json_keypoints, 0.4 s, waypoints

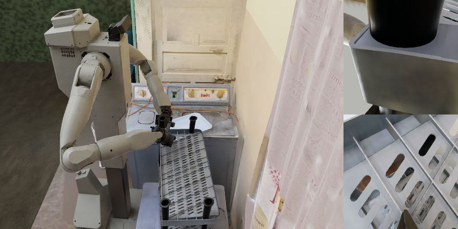R 408 -172 529, 30 62 -73, 91 -41 2, 0. L 347 -94 581, 0 -97 24, 100 -1 -8, 31. Camera 567 -1598 1704, -9 82 -56, 99 11 0
{"right": {"points": [372.8, -246.1, 616.7, 399.3, -168.0, 528.9, 417.5, -176.2, 529.4]}, "left": {"points": [346.5, 22.6, 552.7, 372.4, -94.4, 579.2, 321.7, -93.6, 583.3]}}

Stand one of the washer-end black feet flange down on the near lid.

{"right": {"points": [371.3, -247.3, 611.8, 396.8, -171.9, 521.4, 414.9, -180.3, 521.8]}, "left": {"points": [349.4, 20.8, 583.1, 360.2, -95.3, 612.9, 340.3, -95.1, 614.3]}}
